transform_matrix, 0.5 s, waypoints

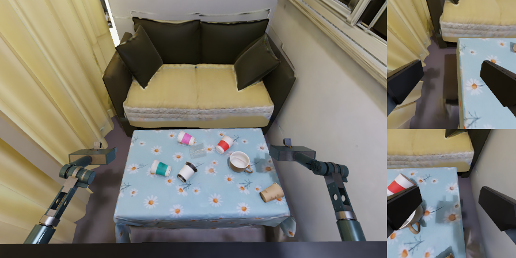R 608 -416 187, 75 0 -66, -2 -100 -2, 80. L 600 414 174, 74 1 -67, 1 -100 0, 80. Base. Camera 107 1 917, 64 -1 -77, -1 -100 1
right matrix: 0.656 -0.018 0.754 0.608 -0.027 -1.000 -0.001 -0.416 0.754 -0.020 -0.657 0.187; gripper: 0.080
left matrix: 0.671 0.013 0.741 0.600 0.008 -1.000 0.011 0.414 0.741 -0.001 -0.671 0.174; gripper: 0.080
base: 0.000 0.000 0.000

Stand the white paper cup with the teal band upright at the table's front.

right matrix: 0.657 -0.019 0.754 0.607 -0.028 -1.000 0.000 -0.416 0.754 -0.021 -0.657 0.183
left matrix: 0.673 0.014 0.740 0.600 0.008 -1.000 0.011 0.413 0.740 -0.002 -0.673 0.169
